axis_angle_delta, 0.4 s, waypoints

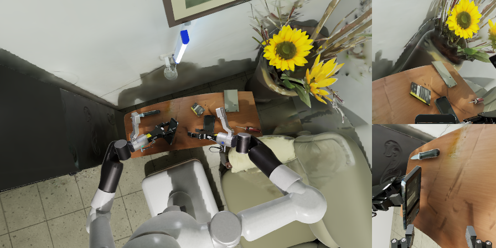R 378 -236 95, 47 73 -50, 7 -59 -80, 68. L 439 -128 102, 17 -92 -36, -65 -38 65, 59. Camera 336 -197 1308, 8 -1 -100, -31 -95 -1

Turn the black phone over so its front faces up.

right position: -1.3 -3.6 -2.0; rotation: -0.88 0.32 -0.34 28.3; gripper: 6.9
left position: -1.7 -1.4 -3.5; rotation: 0.84 -0.42 -0.35 36.0; gripper: 4.7
